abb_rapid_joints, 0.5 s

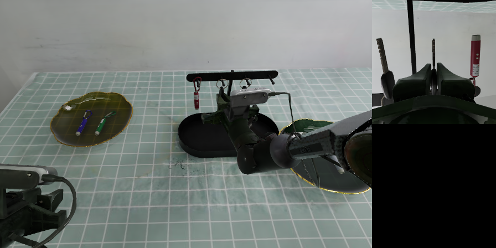R joints 33 122 -59 24 -57 -11, 496 -69 129, 97 21 -7, -21 98 0, 7. L joints -5 34 -16 -2 26 2, 207 280 142, 77 -5 -63, 8 100 3, 35. Camera 8 23 527, 70 1 -71, 0 -100 -1
T_ROB_R: MoveAbsJ [32.9,122.3,-59.2,24.2,-56.6,-11.5], vmax, fine, tool0;
T_ROB_R: g_MoveTo 7.2;
T_ROB_L: MoveAbsJ [-5.0,33.7,-15.8,-1.6,25.9,1.8], vmax, fine, tool0;
T_ROB_L: g_MoveTo 34.6;

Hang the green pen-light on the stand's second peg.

T_ROB_R: MoveAbsJ [34.2,119.4,-56.1,25.6,-57.3,-11.6], vmax, fine, tool0;
T_ROB_R: g_MoveTo 1.5;
T_ROB_L: MoveAbsJ [-2.4,63.2,-37.6,-2.9,34.2,4.7], vmax, fine, tool0;
T_ROB_L: g_MoveTo 34.4;
